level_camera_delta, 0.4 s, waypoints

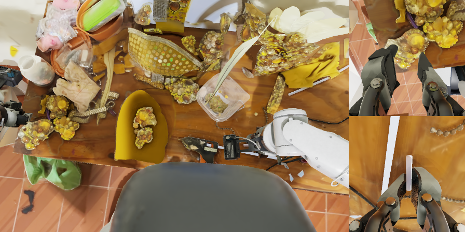R 245 933 103, -10 99 0, -5 0 100, 6. L -417 823 173, 6 97 24, 97 0 -25, 23. Camera 944, 0 98 20, 100 0 0

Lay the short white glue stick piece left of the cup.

R497490499500500500494 L500500500500500500501
